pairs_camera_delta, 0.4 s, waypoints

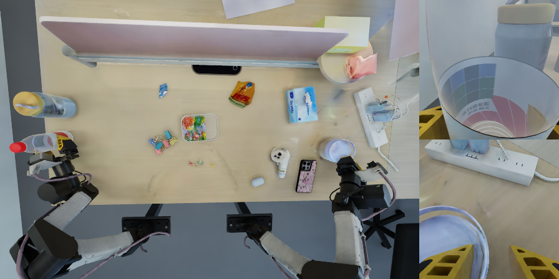R 580 91 716, 53 -61 58, 69 71 11, 31. L -578 7 641, -38 -92 -7, 92 -38 2, 61. Camera 762, 6 10 -99

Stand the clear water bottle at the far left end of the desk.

R: position x=-1 y=-1 z=+1 rotation rx=+0.0 ry=-0.1 rz=-0.2 grip=-31 | L: position x=+0 y=+0 z=+0 grip=+25
